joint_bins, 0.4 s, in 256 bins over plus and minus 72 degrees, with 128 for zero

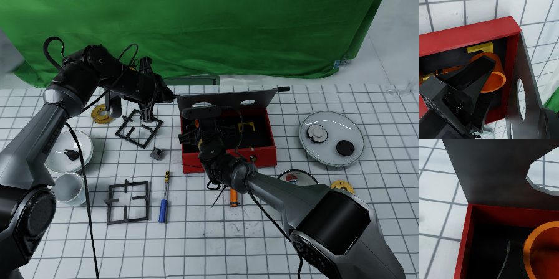R joints 44 135 -92 -91 21 107, 492 39 44, 80 15 -58, 19 -98 1, 48. L joints -9 119 -107 -27 58 -90, 497 127 158, 34 -47 -81, 94 9 34, 12. Camera 89 18 676, 49 1 -87, 1 -100 0

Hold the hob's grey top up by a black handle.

128 128 128 128 128 128 11 128 128 128 128 128 128 0
